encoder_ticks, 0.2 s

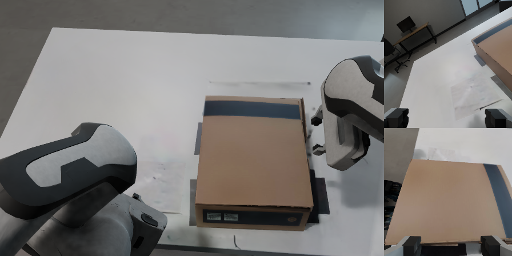R joints -20 40 25 -84 15 126 -57, 737 -192 235, 10 46 -88, 99 1 12, 58. L joints -13 1 8 -136 131 162 -64, 548 187 259, 81 16 -57, -14 -88 -45, 74. Camera 134 -5 926, 65 8 -76, 11 -99 -1
1824,2504,2330,1095,2215,3485,1404,58,1903,2064,2134,497,3540,3893,1320,74

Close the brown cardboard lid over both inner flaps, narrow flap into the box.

1795,2440,2333,1049,2220,3446,1399,69,1904,2033,2132,461,3563,3906,1306,75
